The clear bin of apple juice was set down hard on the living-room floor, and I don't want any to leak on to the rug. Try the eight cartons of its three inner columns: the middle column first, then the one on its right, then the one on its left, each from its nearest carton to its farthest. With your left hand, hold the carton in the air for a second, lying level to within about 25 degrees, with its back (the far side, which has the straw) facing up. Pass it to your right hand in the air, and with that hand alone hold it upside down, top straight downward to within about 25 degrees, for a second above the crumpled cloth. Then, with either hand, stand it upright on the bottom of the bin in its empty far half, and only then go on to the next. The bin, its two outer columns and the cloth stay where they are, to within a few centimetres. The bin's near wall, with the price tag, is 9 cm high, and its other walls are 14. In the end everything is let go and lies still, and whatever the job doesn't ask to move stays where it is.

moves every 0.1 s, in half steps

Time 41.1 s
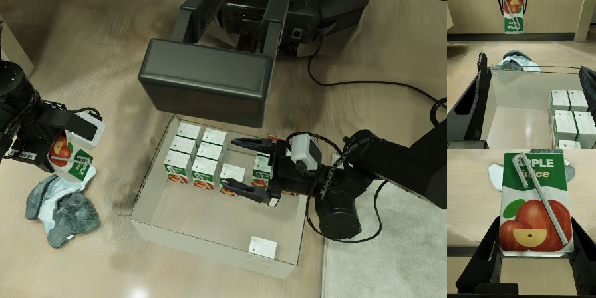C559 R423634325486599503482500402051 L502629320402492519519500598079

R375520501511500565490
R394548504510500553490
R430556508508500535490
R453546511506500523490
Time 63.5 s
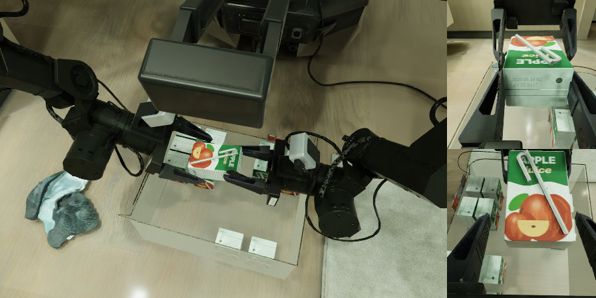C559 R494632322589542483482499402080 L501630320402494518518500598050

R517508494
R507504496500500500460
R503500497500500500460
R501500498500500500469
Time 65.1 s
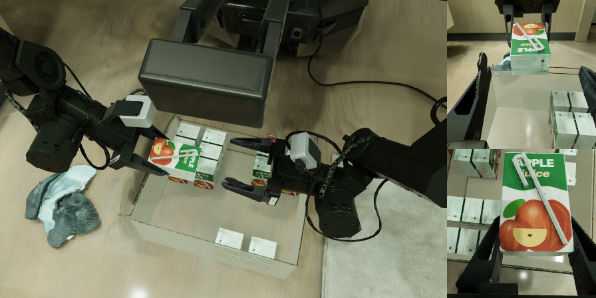C559 R473635325570571489482502402051 L501629320402493519519500598079

R353486496511502573490
R352488492510500576490
R352486492509500574490
R353488494509500574490
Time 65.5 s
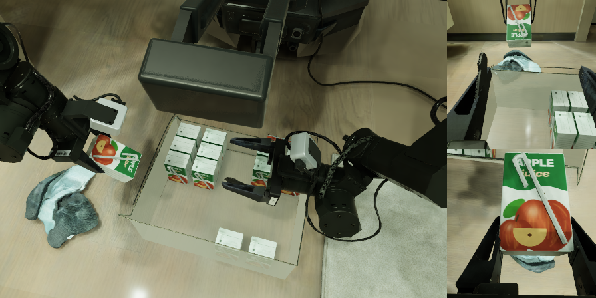C559 R444635325525597497482501402051 L501629320402493519519500598079

R351488494512500575490
R355492495512500575490
R355494495511500573490
R377522500509502564490
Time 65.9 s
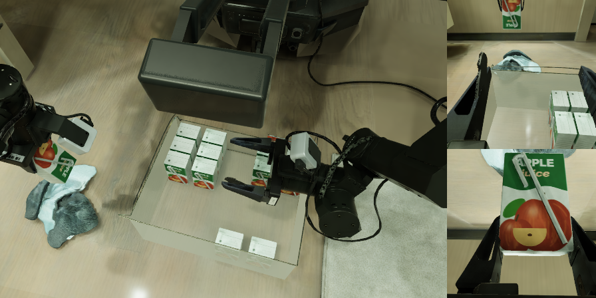C559 R417634324475597504482499402051 L501629320402493519519500598079

R393548507511502555490
R430556510508500535490
R455546511505500521490
R476520504501500512490
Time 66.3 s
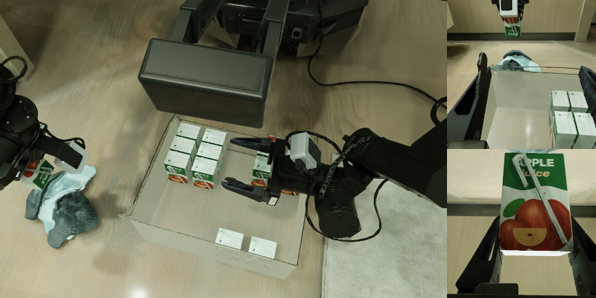C559 R406644326456589509481501402051 L501629320402493519519500598079

R484504502502500508490
R490496500
R492494500
R492494500
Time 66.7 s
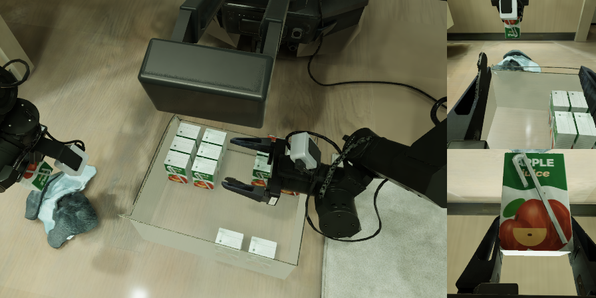C559 R405644326455589509481501402051 L501629320402493519519500598079

R492494500
R494494499
R496496499
R498496499
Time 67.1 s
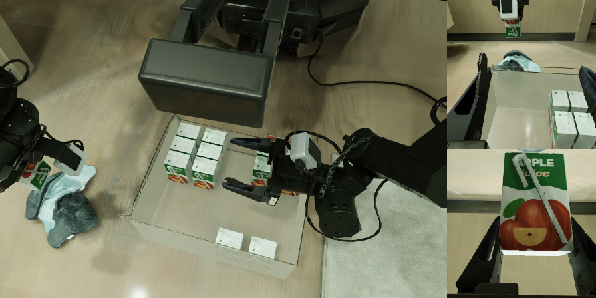C559 R404644326454588509481501402051 L501629320402493519519500598079

R498498499
hold
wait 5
R510484498499500494490
R518468498498500490490
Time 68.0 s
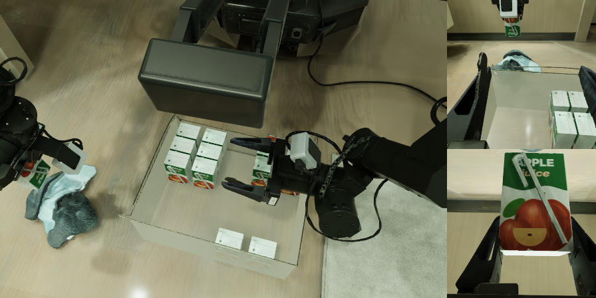C559 R405642326455589509481501402051 L501629320402493519519500598079

R546450493494500475490
R572444491490500459490
R601460491488500441490
R614482494486500431490
